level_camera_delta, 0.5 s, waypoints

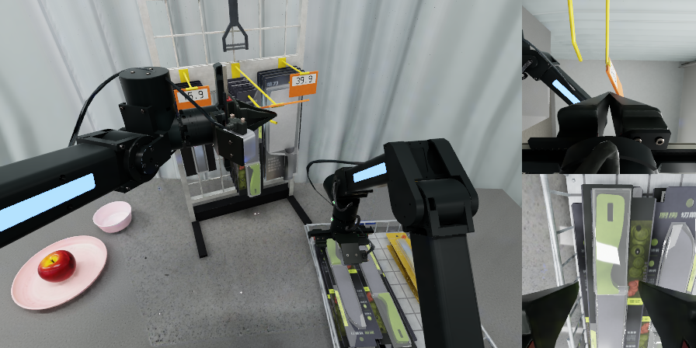R 204 632 471, 1 100 -5, 100 -1 5, 67. L 12 193 417, 93 2 36, 1 -100 2, 0. Camera 709, -1 60 80, 100 1 0

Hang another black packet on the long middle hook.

R499518498499500499501 L500500500
